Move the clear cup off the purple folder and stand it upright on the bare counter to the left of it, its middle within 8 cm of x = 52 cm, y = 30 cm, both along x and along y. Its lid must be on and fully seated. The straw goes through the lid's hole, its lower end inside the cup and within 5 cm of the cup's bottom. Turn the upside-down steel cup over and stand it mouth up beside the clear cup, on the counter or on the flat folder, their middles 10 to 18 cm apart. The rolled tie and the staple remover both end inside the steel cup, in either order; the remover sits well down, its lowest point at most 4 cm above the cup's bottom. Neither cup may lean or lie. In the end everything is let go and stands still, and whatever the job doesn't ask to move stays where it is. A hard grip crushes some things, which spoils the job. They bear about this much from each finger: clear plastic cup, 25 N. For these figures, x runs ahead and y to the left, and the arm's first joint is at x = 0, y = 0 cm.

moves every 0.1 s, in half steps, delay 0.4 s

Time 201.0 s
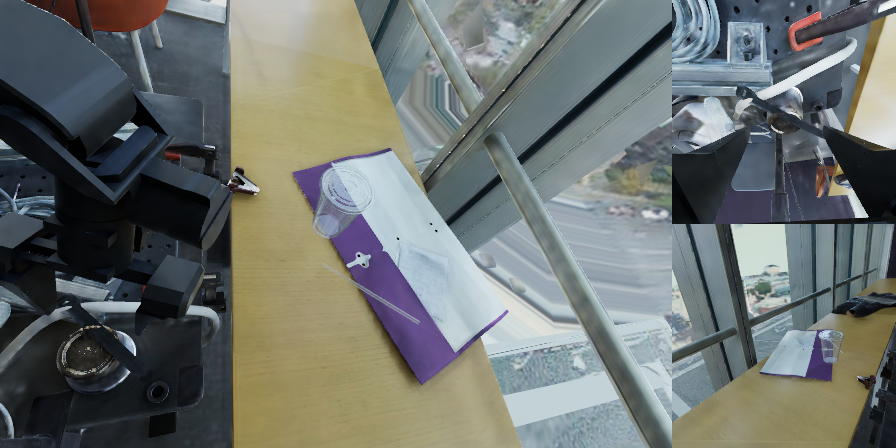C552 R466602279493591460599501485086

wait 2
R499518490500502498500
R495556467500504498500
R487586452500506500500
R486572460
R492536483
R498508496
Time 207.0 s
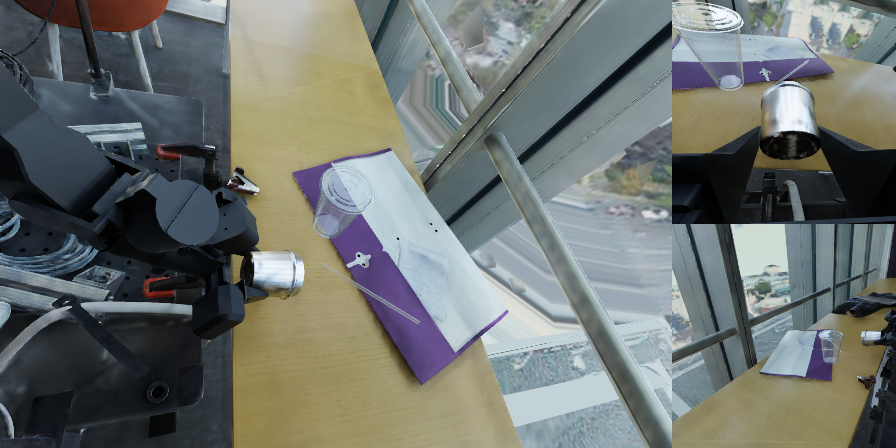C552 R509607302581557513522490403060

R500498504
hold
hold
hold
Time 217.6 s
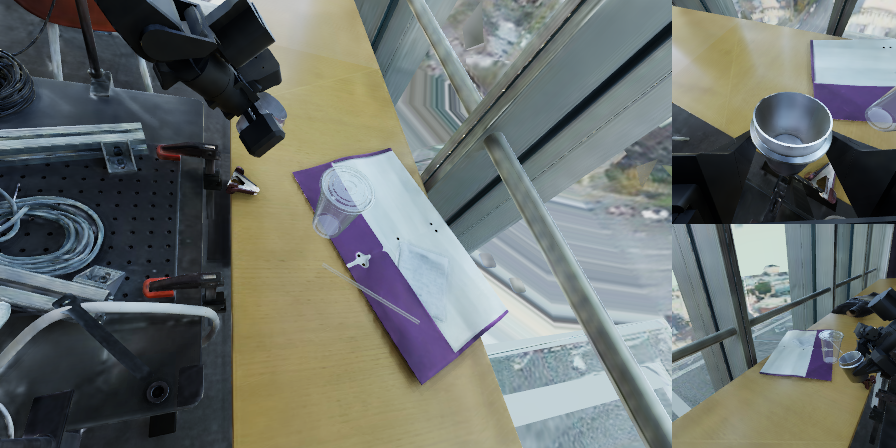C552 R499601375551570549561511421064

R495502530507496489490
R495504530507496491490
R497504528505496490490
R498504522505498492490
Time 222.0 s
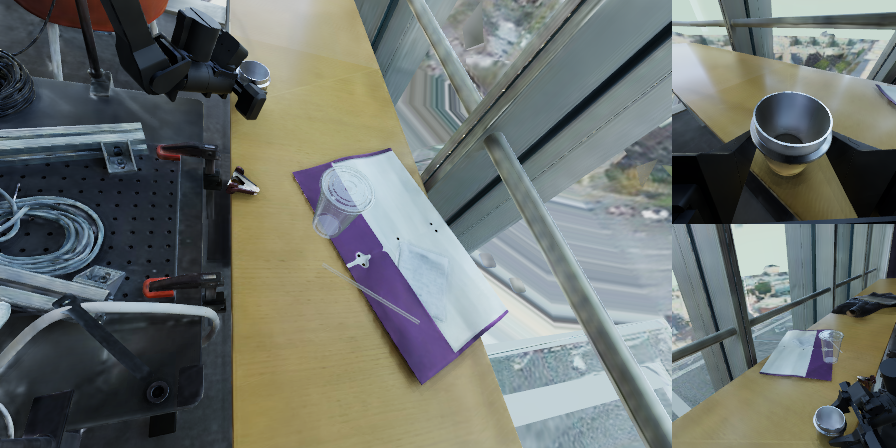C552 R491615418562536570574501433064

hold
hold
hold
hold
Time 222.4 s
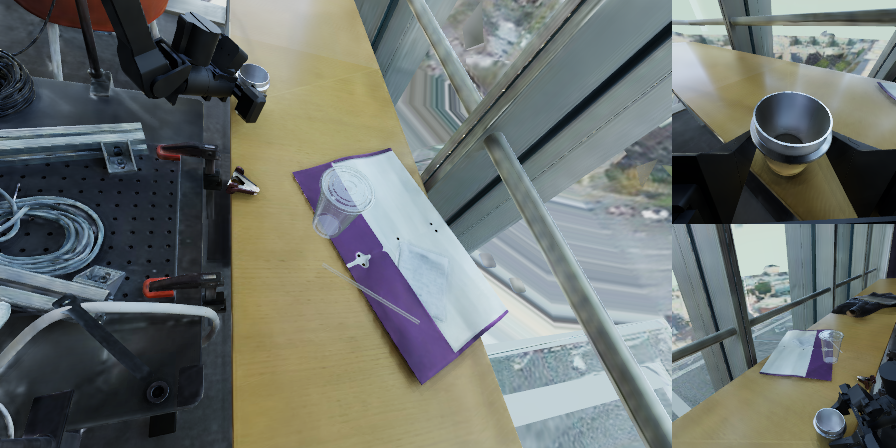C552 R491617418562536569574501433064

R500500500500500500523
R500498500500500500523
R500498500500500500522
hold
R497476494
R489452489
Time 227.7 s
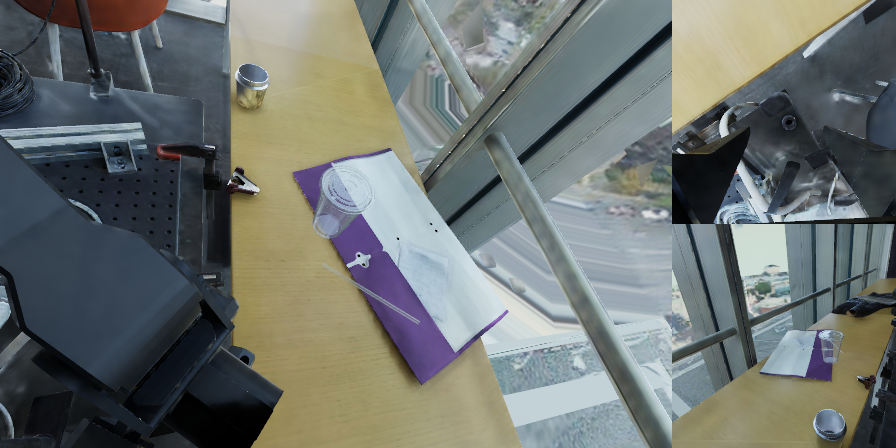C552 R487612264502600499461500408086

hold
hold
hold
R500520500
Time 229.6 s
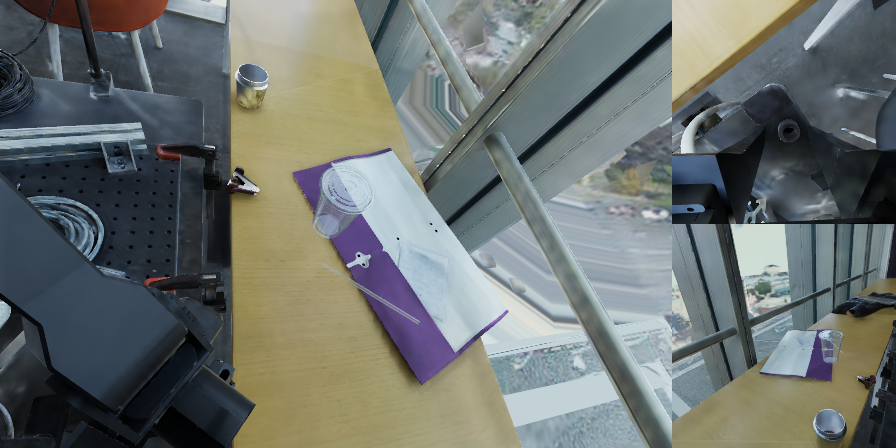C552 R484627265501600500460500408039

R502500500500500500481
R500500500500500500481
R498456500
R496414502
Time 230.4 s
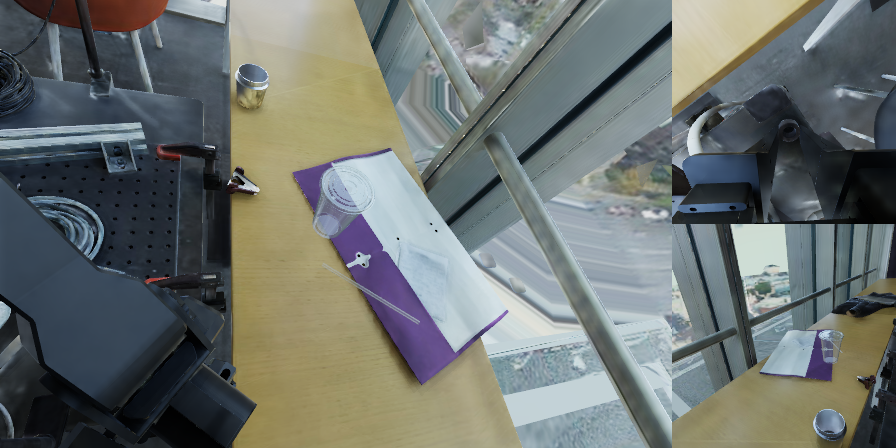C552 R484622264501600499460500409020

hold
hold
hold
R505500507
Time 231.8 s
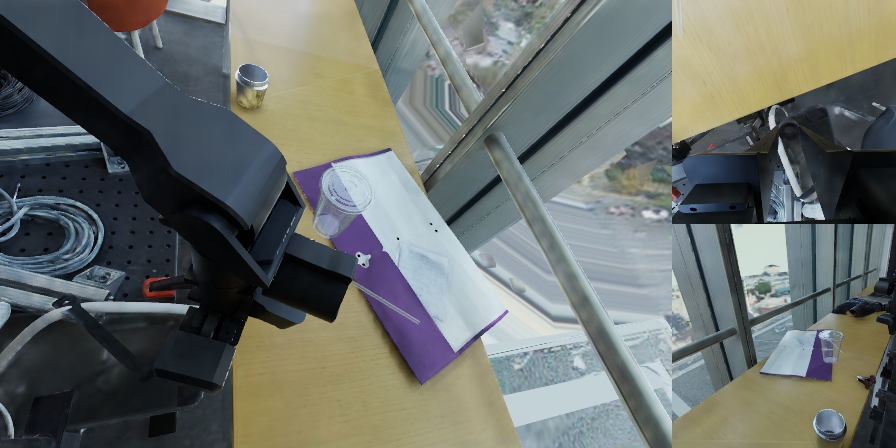C552 R502604288506600498483499401020

R513494737503450486490
R489494738505452488490
R463492733507452489490
R445490719507456489490
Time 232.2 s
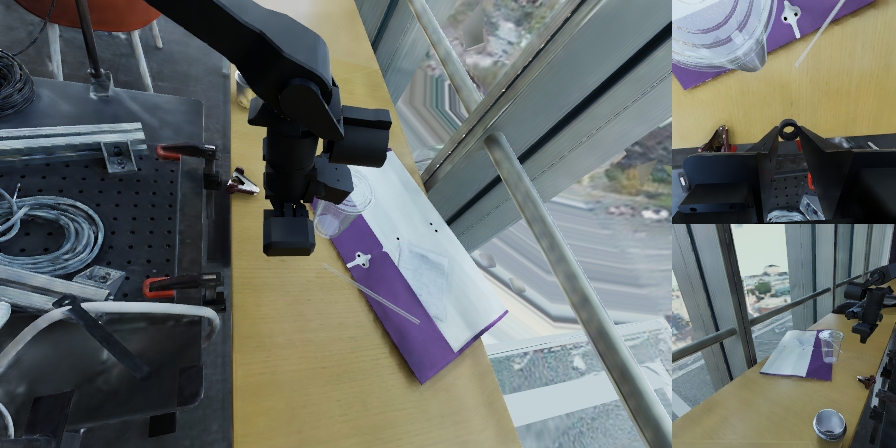C552 R515603327515599501516499401020

R431492700507458491490
R421492677507462493490
R420494648507468495490
R429494617507474495490
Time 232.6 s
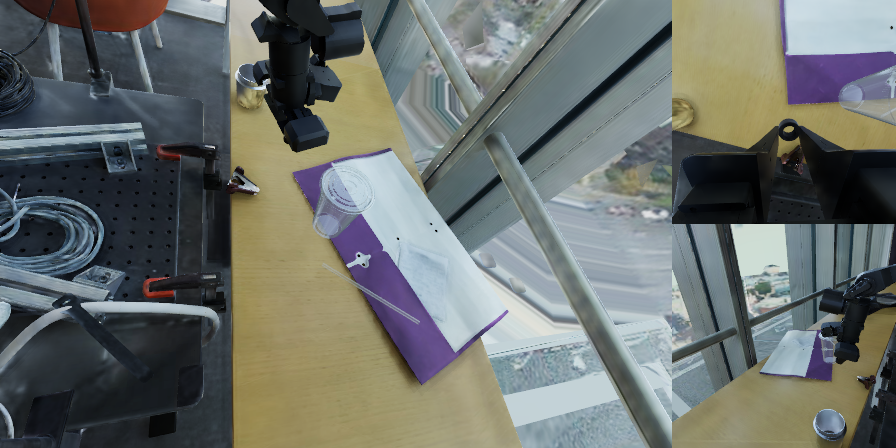C552 R511602374522597511548499412020

R445496583504482496490
R467498549502490498490
R486498521
R498498504
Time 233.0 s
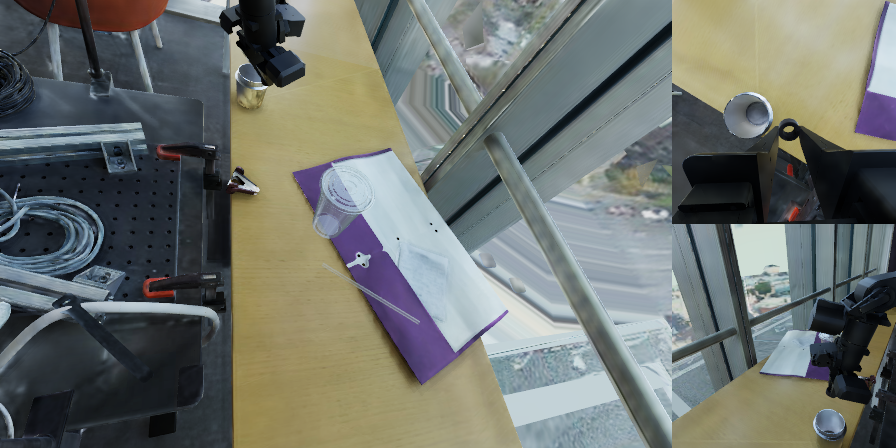C552 R496601407522595521569500427020

hold
hold
hold
hold
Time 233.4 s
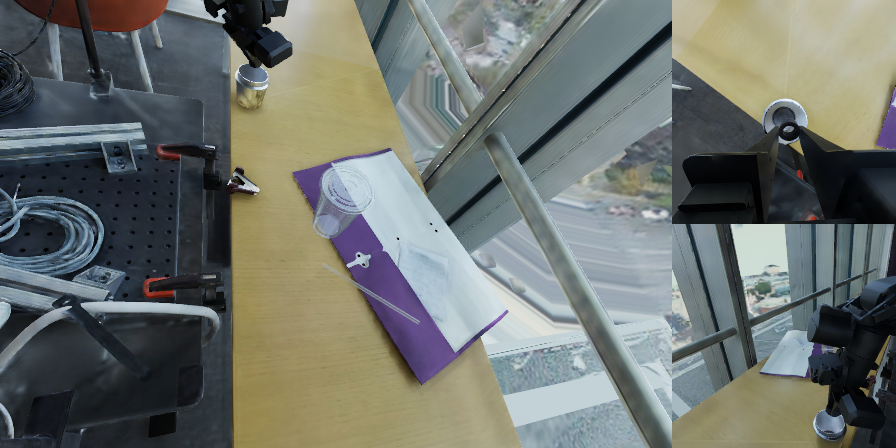C552 R490601416522595524573501432020

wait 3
R506522505
R512566517498498502490
R514584518
R507552509
R502514502
hold
hold
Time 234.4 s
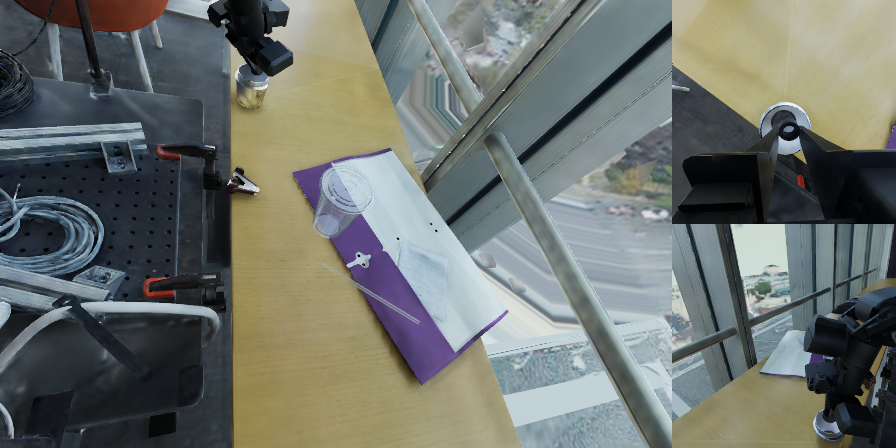C552 R491609418521595524573501432020

hold
R500500500500500500514
R500500500500500500509
R500500500500500500508
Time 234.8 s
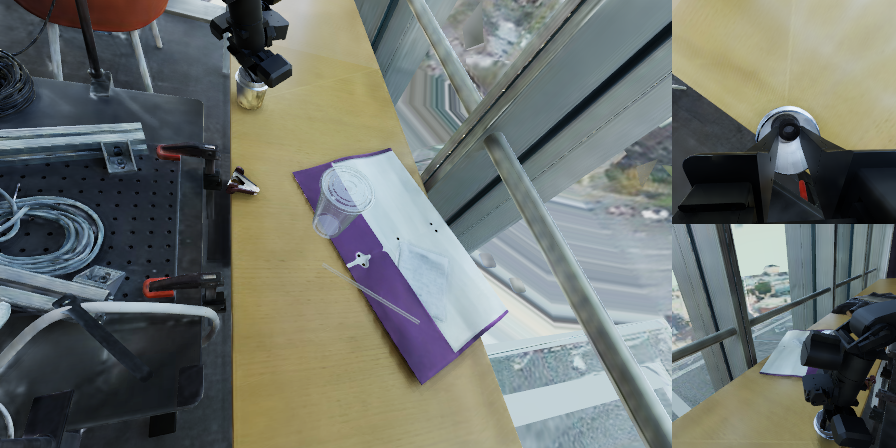C552 R492613419521595523573501432020

hold
hold
hold
R493472493500500500495
R486446484500500500495
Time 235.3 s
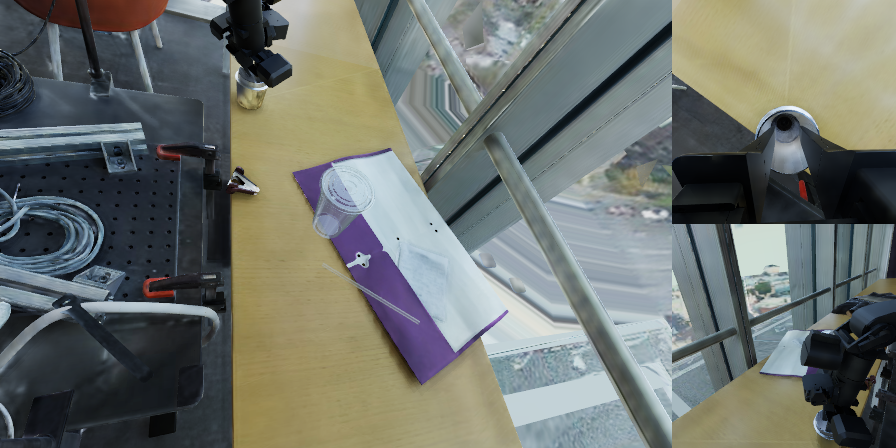C552 R492612419521595523573501432027

R489458489
R496486498
hold
hold
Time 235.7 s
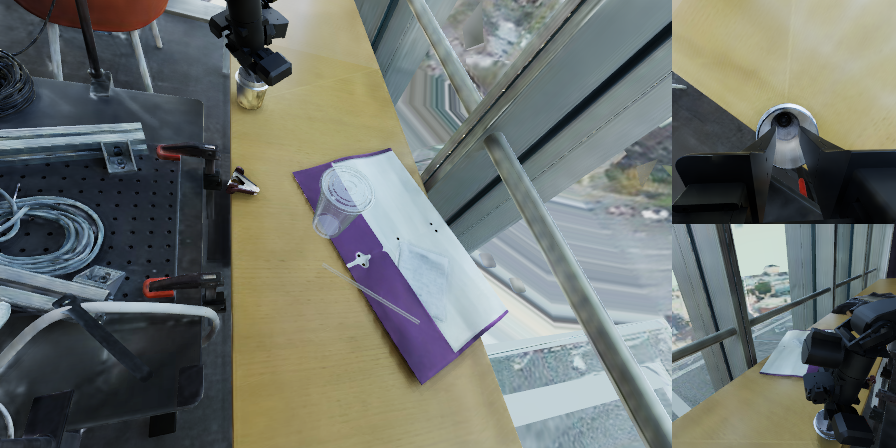C552 R491610418520595523573501432021

hold
hold
R496484496500502500540
R493468491500500500540
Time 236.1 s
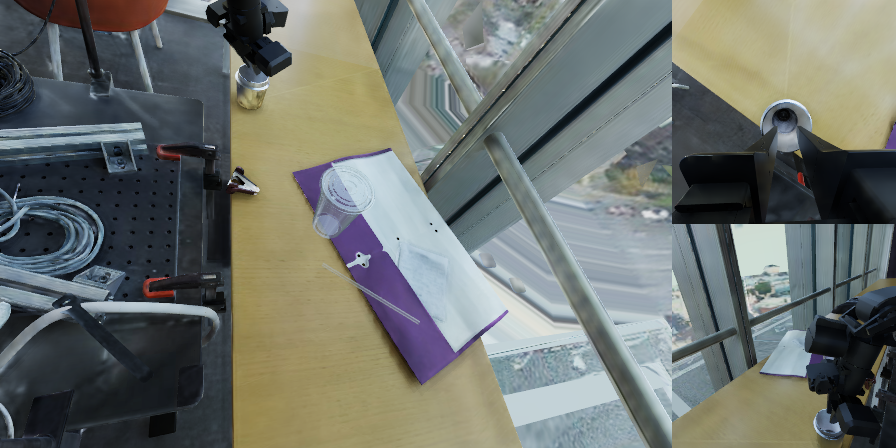C552 R490606417521595523573501432022

R495456493500500500539
R498450496500500500517
R498470500489456487500
R500490500478410476500
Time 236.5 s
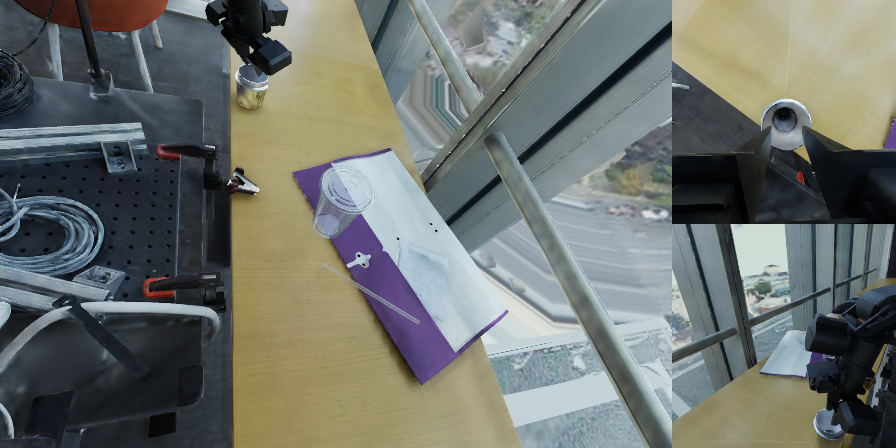C552 R490604416521595523573501432046

R498500502471386469500
R498502500471388469500
R500500500473390469500
R500500500473390469500
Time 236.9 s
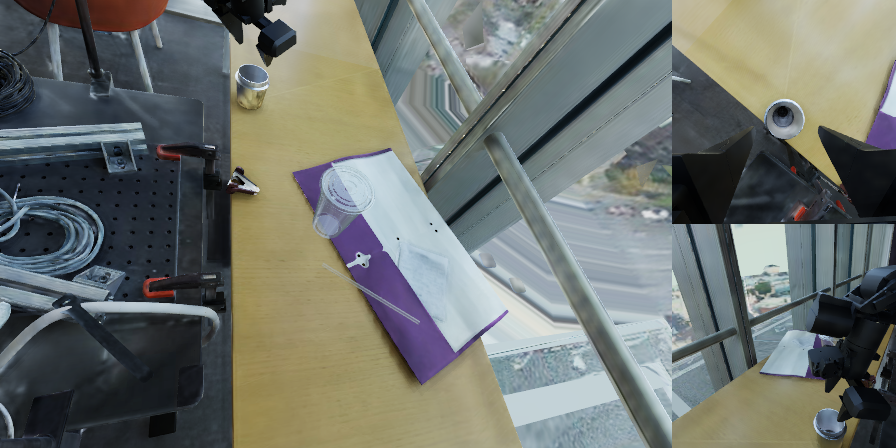C552 R489597416521595524584495446074

R498500500471388469500
R498500500471388469500
R500500500484434482500
R500500500495478493500
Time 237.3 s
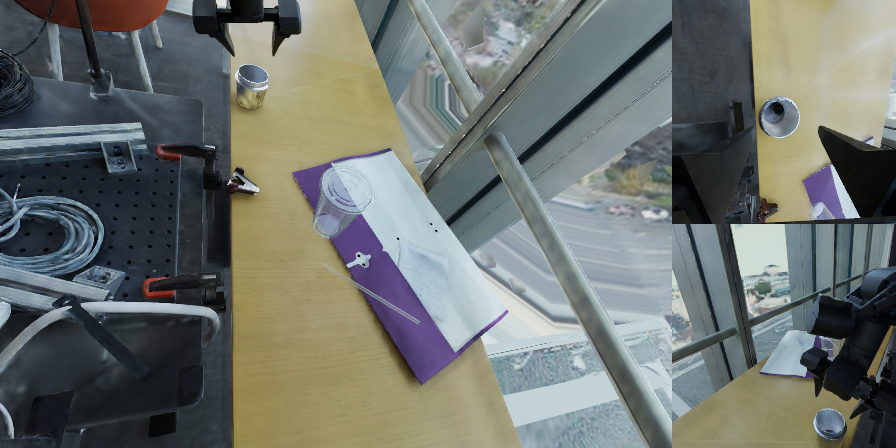C552 R489597416520595523593474525074

hold
hold
hold
R501504494
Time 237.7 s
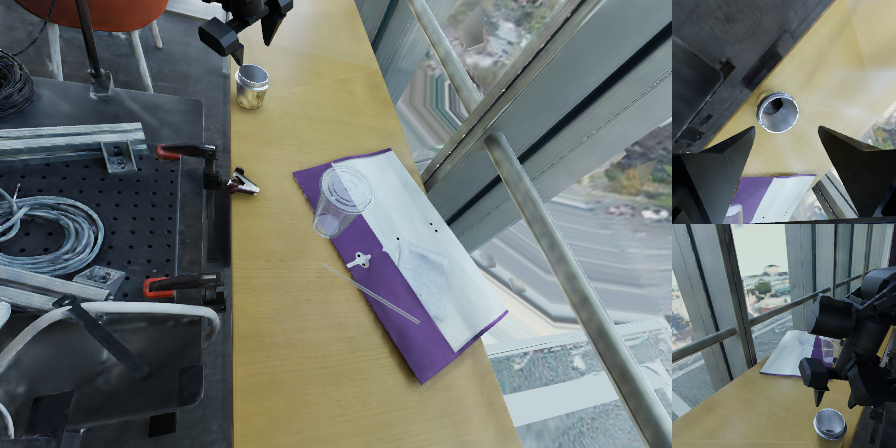C552 R488597415520595523557470577074

R508504479496496498500
R519510456490490495500
R525516434487486493500
R525520414483482490500
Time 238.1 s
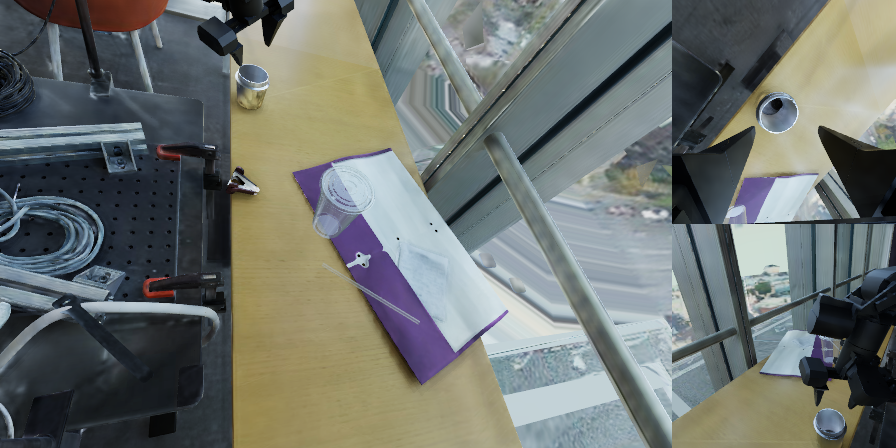C552 R488597415520595523558470575074

R525524398481480490500
R520528387479478490500
R511532380477476492500
R501532377475476491500
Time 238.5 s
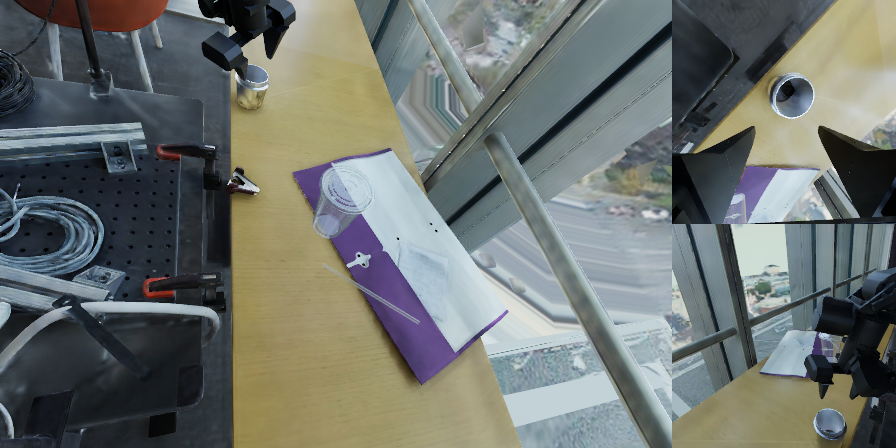C552 R492599405522596518551473581074

R490532382477476494500
R486530388478478496500
R480528401480480498500
R478524419482482500500
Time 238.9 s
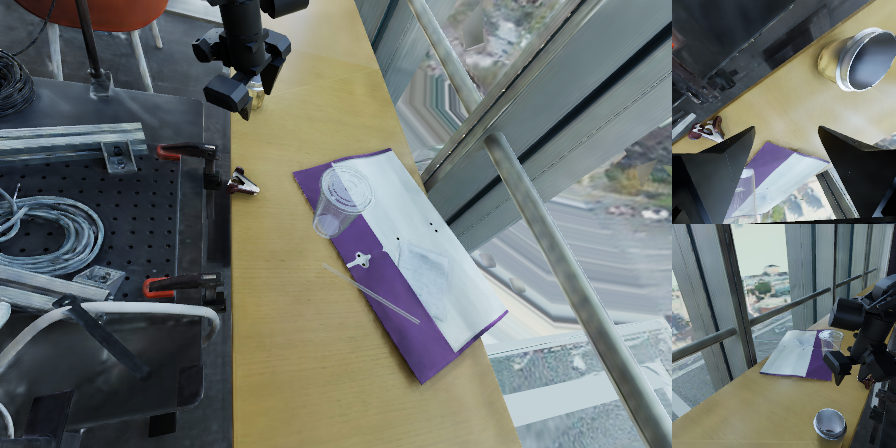C552 R495605382525596508536483592074

R480518440486486501500
R488510465492492499500
R496502485
hold
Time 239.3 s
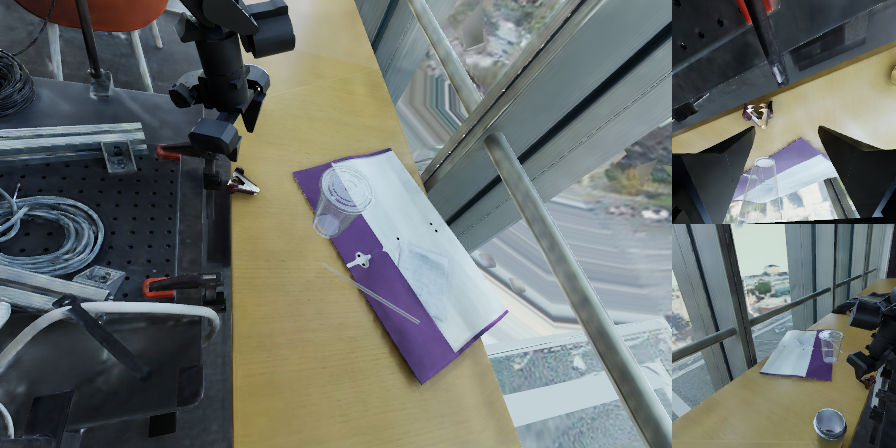C552 R491610361527596499521495598074

hold
hold
hold
R510528497
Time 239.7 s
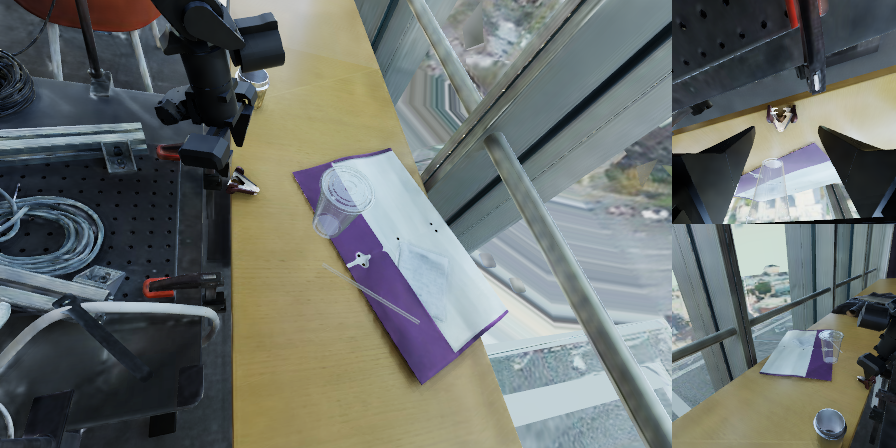C552 R489611354527596496516500599074

R525580493
R525596489500498500500
R513556493
R504512498
R502498504
hold
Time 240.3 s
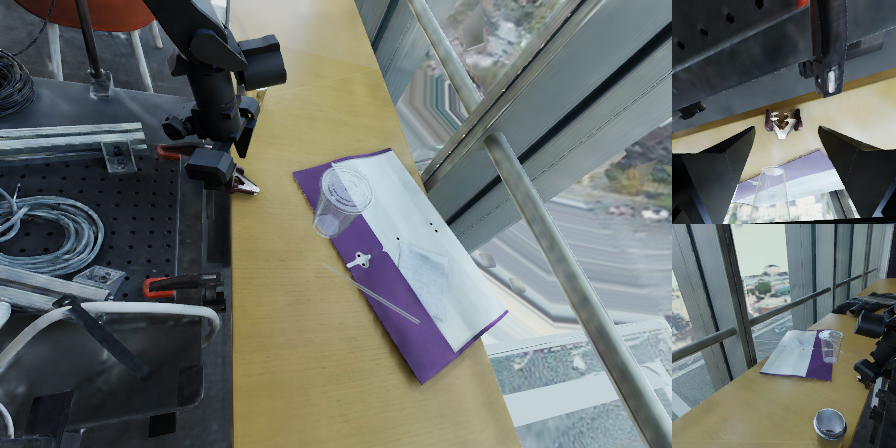C552 R492621353528596495516500599074

hold
hold
hold
R500500500500500500495
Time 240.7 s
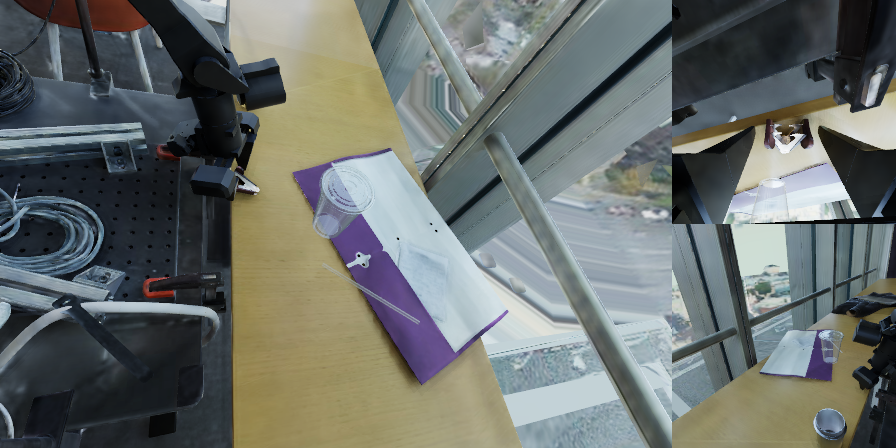C552 R493625352528596496514500599074

R498500500500500502495
R498500500500500502490
R500500500500500500490
R502500500500500500490
R498500498500500500490
R500500500500500500490
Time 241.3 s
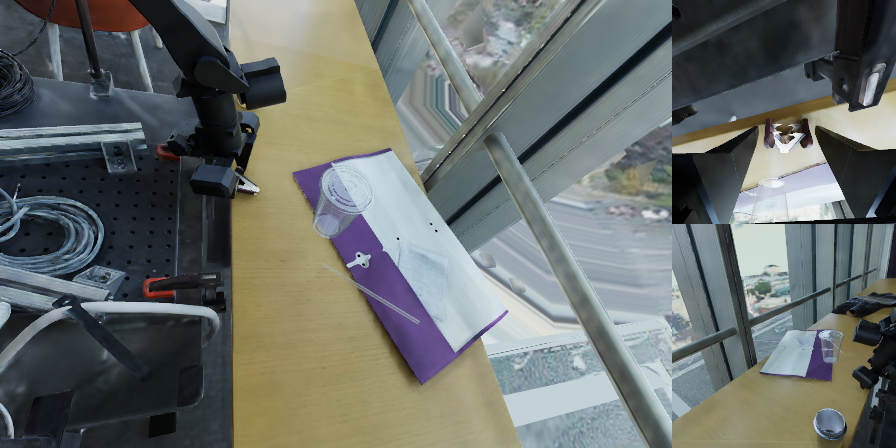C552 R493625353527596496514500599065

R500502500500500500490
R500500500500500500490
R500500498500500500490
R500498502500500500490
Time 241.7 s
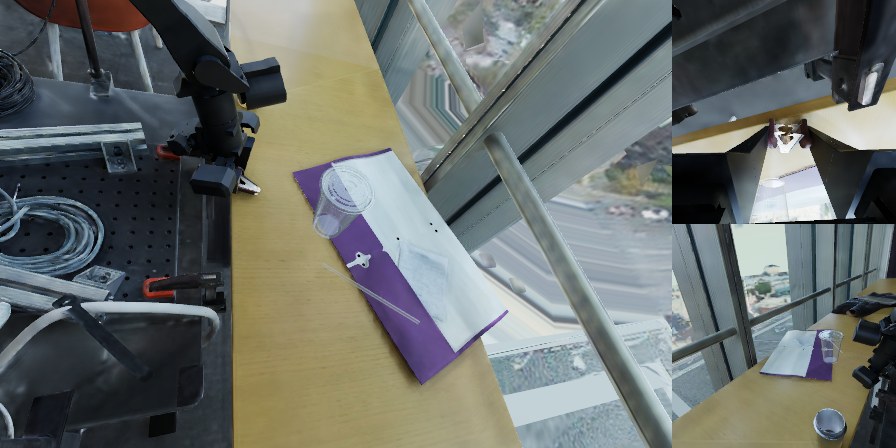C552 R493625353527596496514500599043

R500500500500500500490
R500500500500500500490
R500500500500500500495
R500500500500500500495
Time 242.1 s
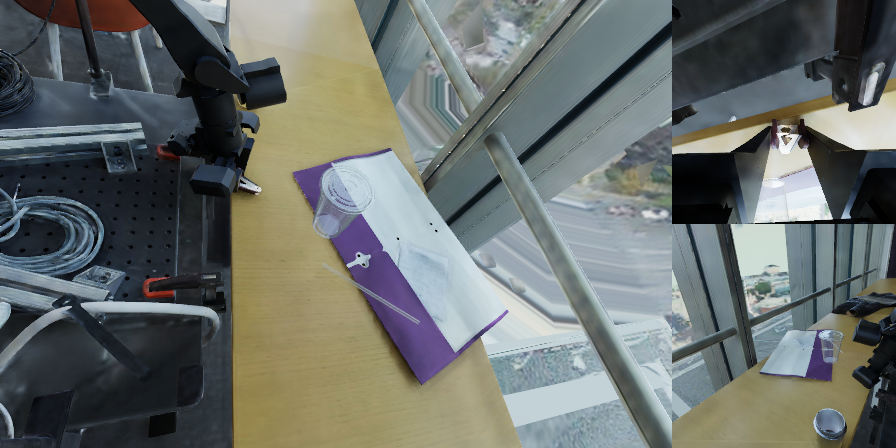C552 R493625353527596496514500599031

R486458503500500500490
R474414503500500498495
R486408517509512495495
R501428526517524494495
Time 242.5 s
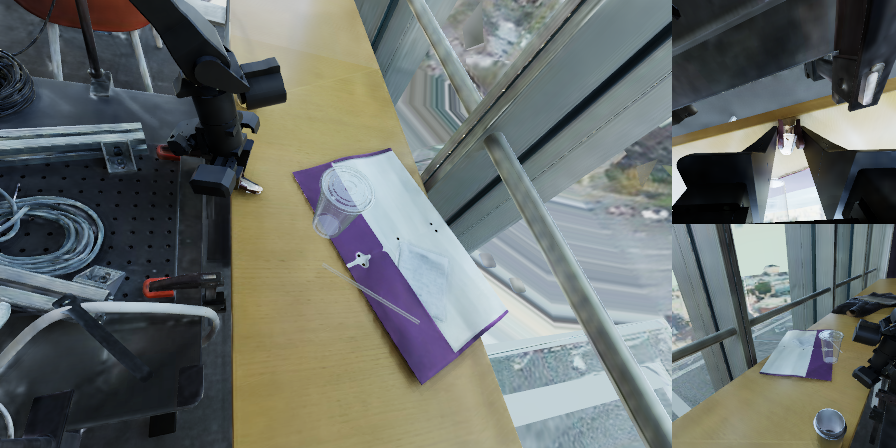C552 R493625353527596496515500599024

R513434534523530490505
R511436533523530492500
R512434535523530492500
R511436533521530492500
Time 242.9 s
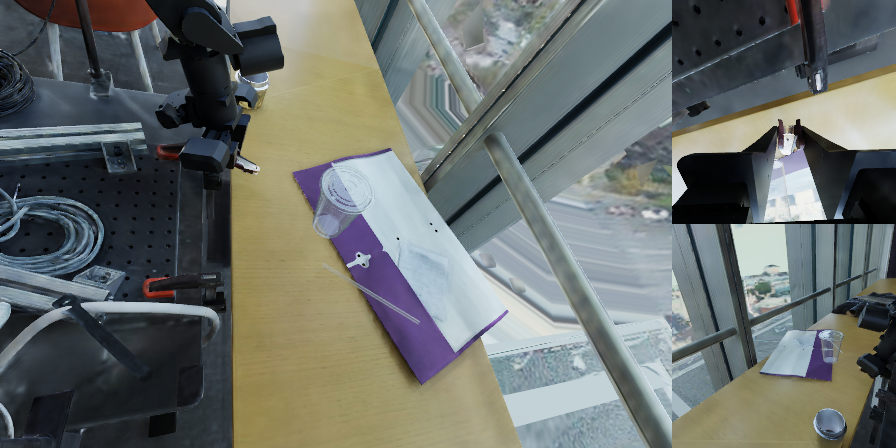C552 R490611355529596498519497598024

R506460519530562497500
R501488506542592506500
R500502498549608511500
R502500498549608511500
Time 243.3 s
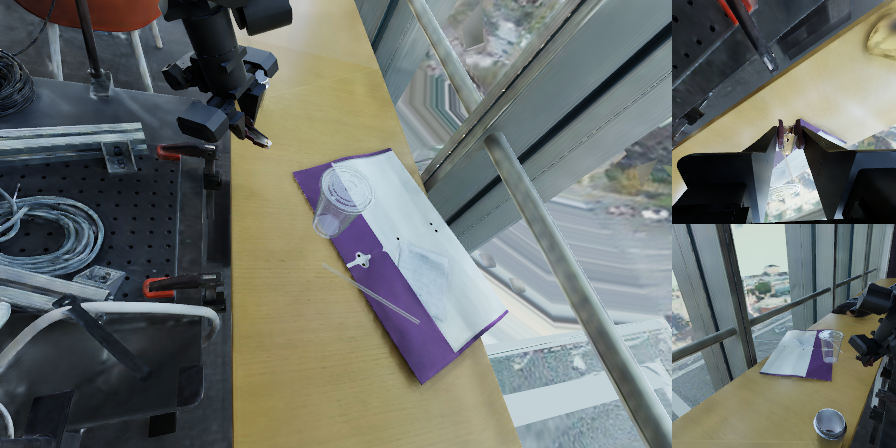C552 R493598362535593505539480590024

R500500500549608511500
R500500500547608509500
R500502498528564505500
R500500500510522503500
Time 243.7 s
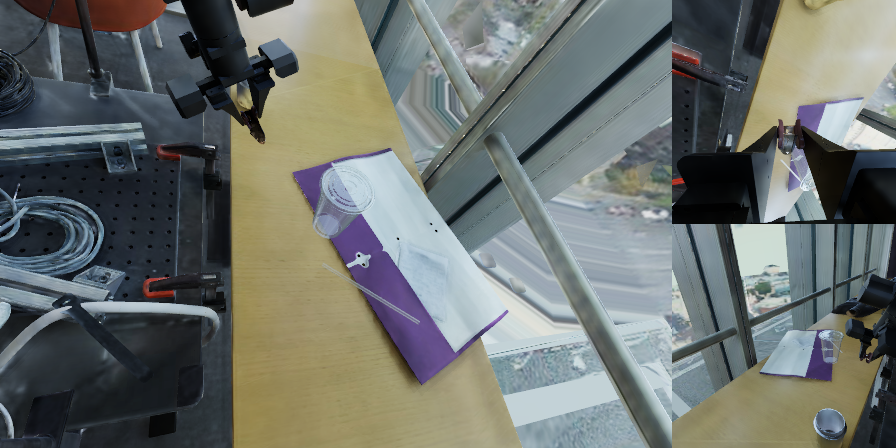C552 R494595364537593507583464542024

hold
hold
hold
R504502504500500498500
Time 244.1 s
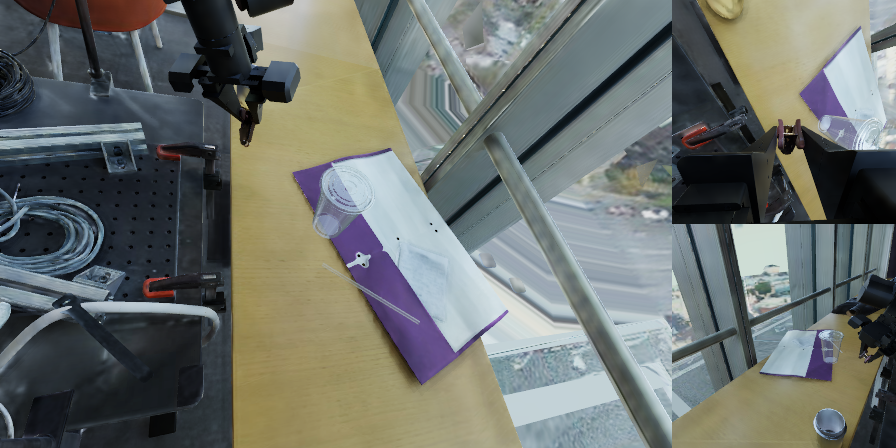C552 R494595365538592507591464480024

R506504519507504495500
R512506539517508492500
R518508560527514489500
R518506578534516485500
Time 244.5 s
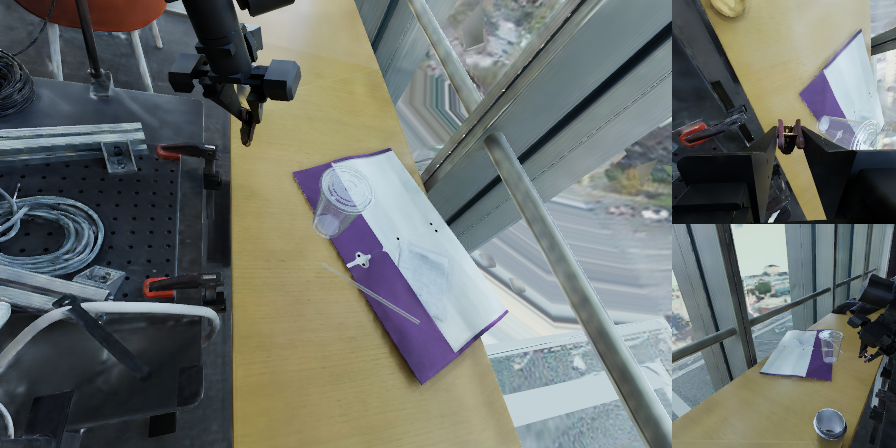C552 R494595365538592507591464481024

R517506590542516486500
R512502598548518487500
R503498605551516489500
R497492604555514494500
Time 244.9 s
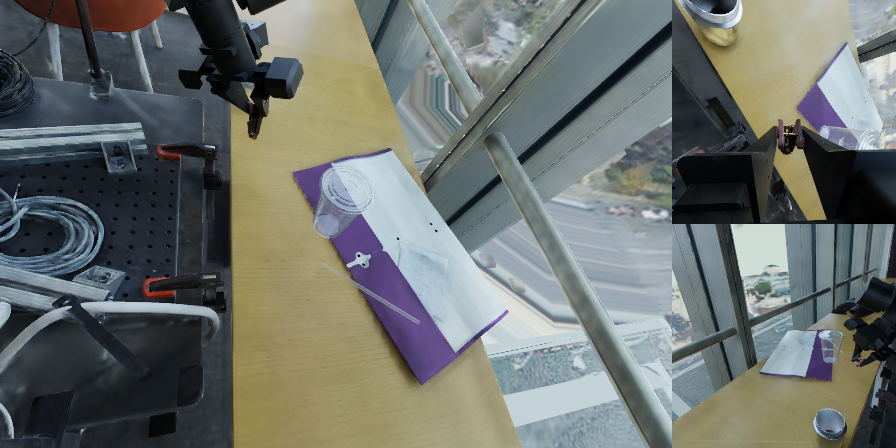C552 R497596373545588516587461470024

R489488601555512496500
R482486593554510500500
R475484584550506501500
R474482572546504503500
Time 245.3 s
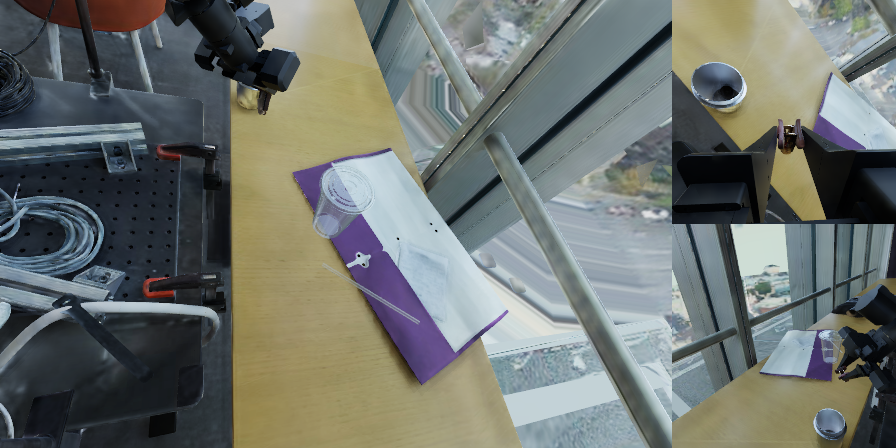C552 R499597393555575537579467448024

R476484558538502504500
R477488542528500503500
R485492525516500502500
R495498510508500501500
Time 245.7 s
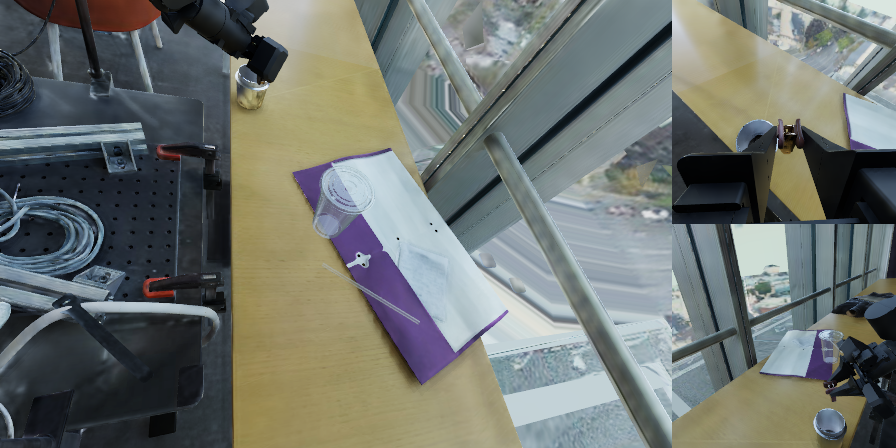C552 R495594411559557557574488434024

hold
hold
hold
hold
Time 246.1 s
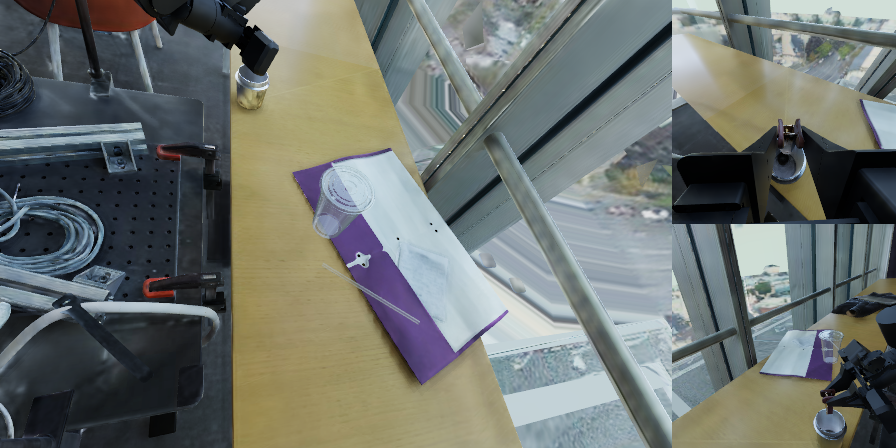C552 R491592418559548565574501433024

hold
R502524502
R504572502
R502588500
R498550500
R500512500
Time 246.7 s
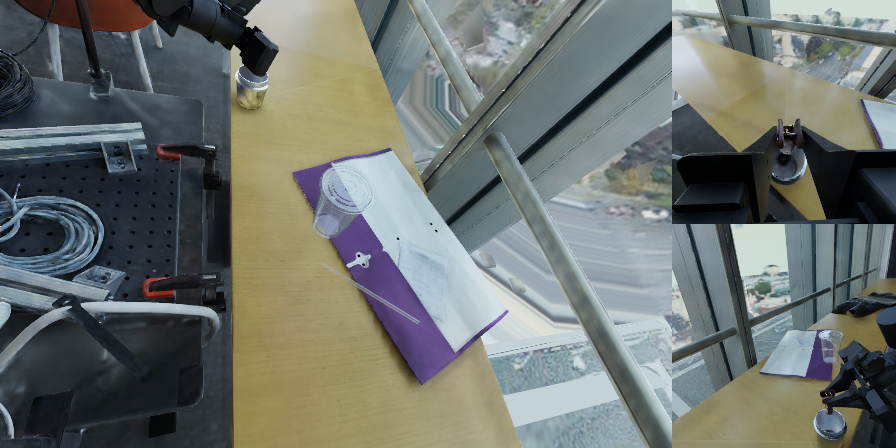C552 R492593418559547565574501432024

hold
hold
hold
hold
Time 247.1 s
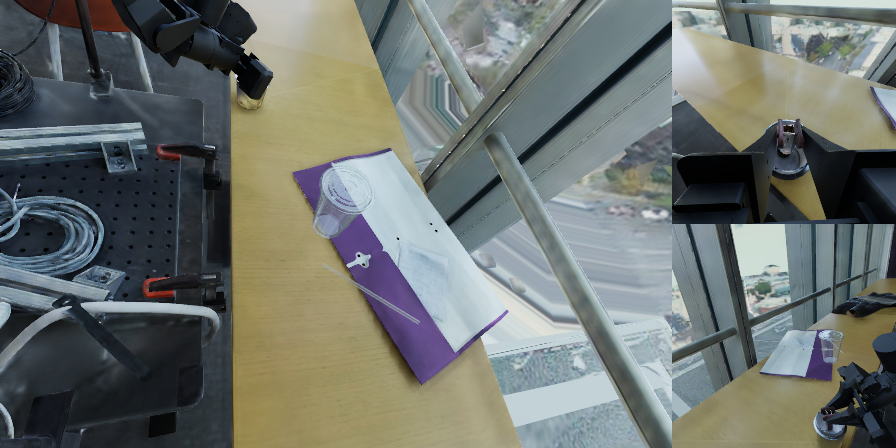C552 R491605418559548565574501433024

R500498500498500500540
R500500500500500500540
R500498502500500500540
R500500500500500500529
R491470491500500500513
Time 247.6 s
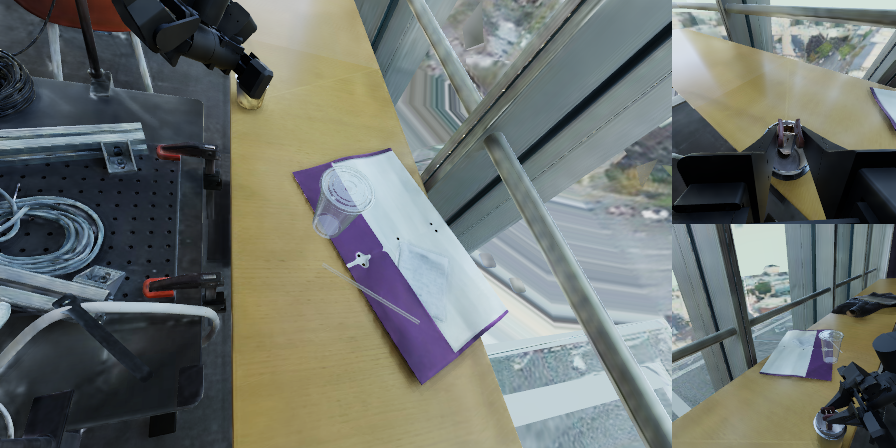C552 R492605418559548565574501433029

R482442480
R486460484
R495486493
hold
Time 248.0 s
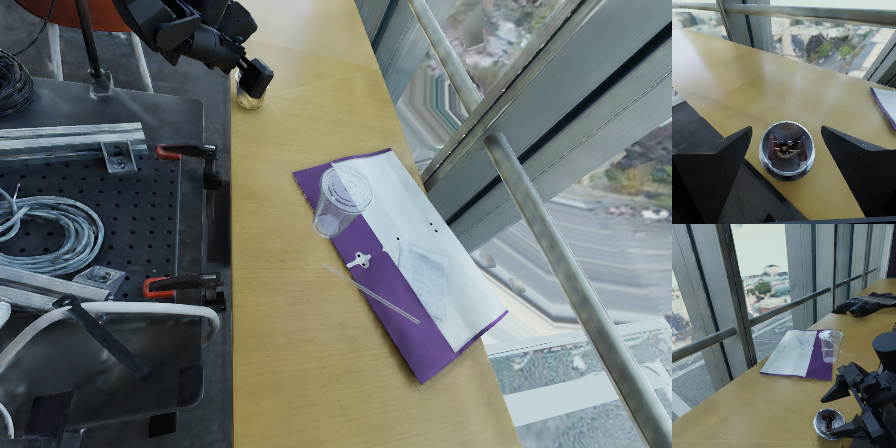C552 R491604418559548565574501433085

hold
hold
hold
hold
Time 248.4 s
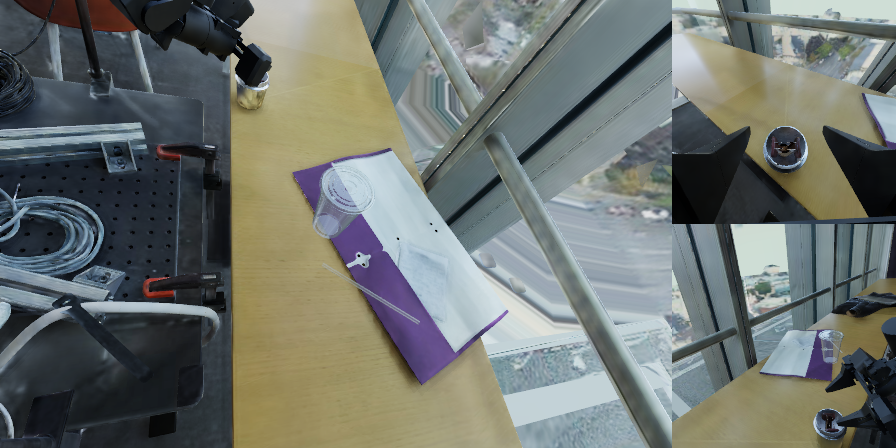C552 R490597416559547565574501433086

R514502485500504500500
R547506439502516498500
R583506378505530494500
R603508322507544493500
R599506283507552491500
R582506261507556489500
R555504264505554488500
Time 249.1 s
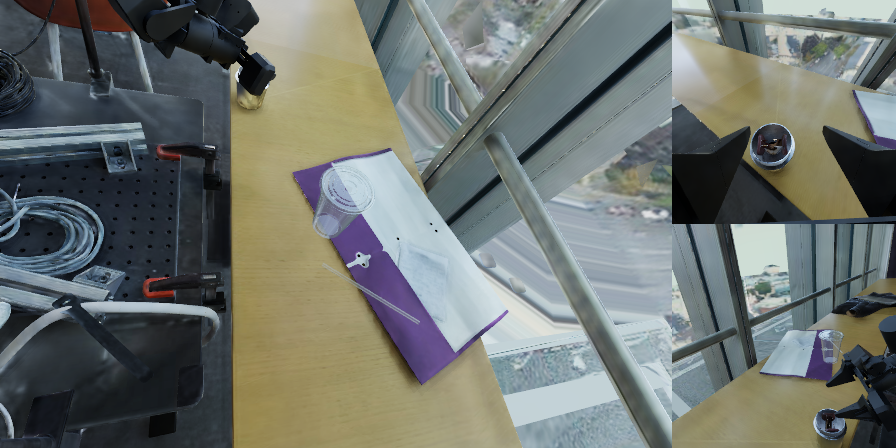C552 R495598408564546561569501428086

R526502290503548488500
R509498334501536490500
R499500397501522494500
R498498458500510498500
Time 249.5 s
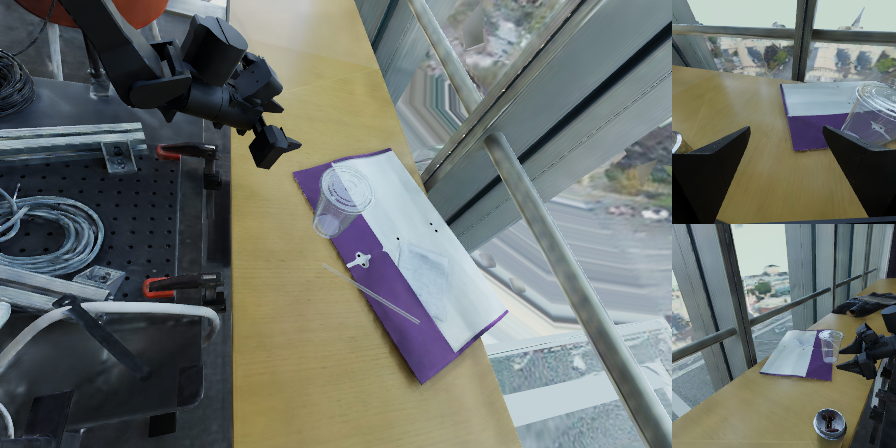C552 R513599365584539537539502408086

R501498494
R502496504
R500498502
hold
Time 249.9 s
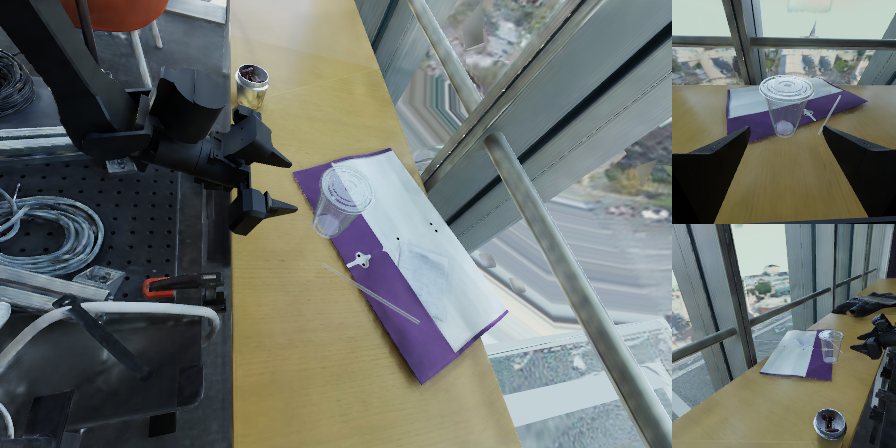C552 R515599336593534517517501402086

hold
R510502501
R532506503500500496500
R559508508503500490500
R579518514503500488500
R587530513503500486500
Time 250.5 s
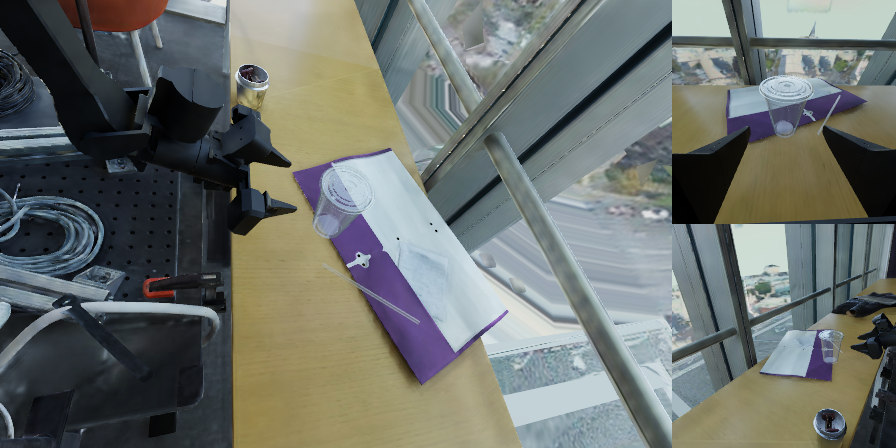C552 R515598337593534517517501402086

R585536513501498486500
R573538510501498488500
R555536508501500490500
R532524505501500492500
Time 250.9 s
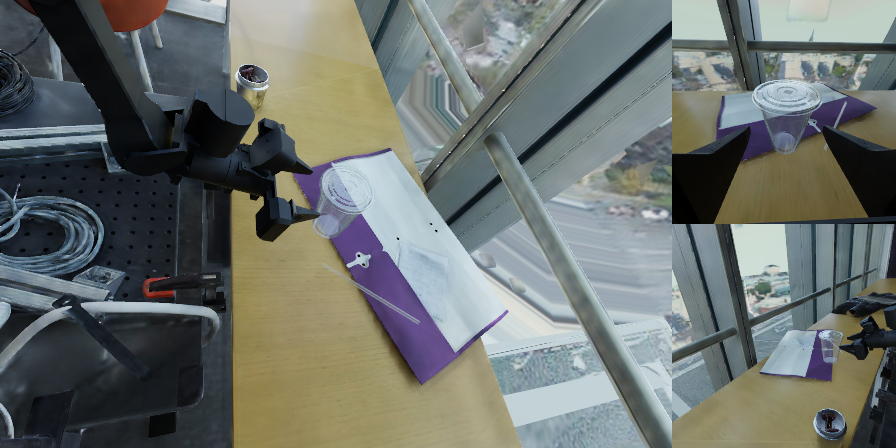C552 R527602338594528517517501401086

R512512501
hold
hold
hold
